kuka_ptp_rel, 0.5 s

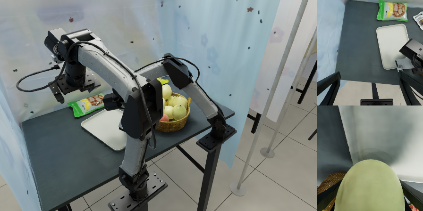R joints 45 130 103 -79 13 -58, 287 6 48, -2 -36 -93, 97 23 -11, 75. L joints 13 76 99 -84 6 11, 275 277 330, 50 0 -86, 2 -100 0, 98. Camera -384 459 719, 62 -53 -58, -65 -76 -1

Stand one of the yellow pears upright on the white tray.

R: PTP_REL {A1 0.00, A2 0.11, A3 0.20, A4 -0.14, A5 0.00, A6 0.01}
R: GRIP(65.0)
